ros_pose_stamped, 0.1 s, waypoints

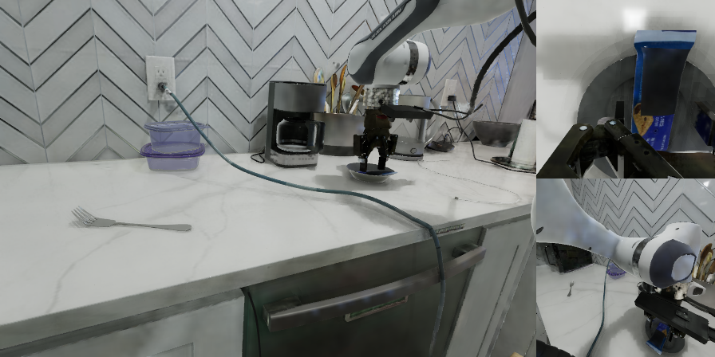R 563 -357 33, -8 2 -100, 12 99 1, 64. Camera 50 328 251, 79 -52 -31, -53 -84 6
pose: {position: {x: 0.5630, y: -0.3570, z: 0.0329}, orientation: {x: -0.061, y: -0.997, z: -0.007, w: 0.038}}
gripper: {position: 0.0642}

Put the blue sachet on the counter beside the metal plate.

pose: {position: {x: 0.5697, y: -0.3587, z: 0.0208}, orientation: {x: -0.066, y: -0.997, z: -0.002, w: 0.032}}
gripper: {position: 0.0584}
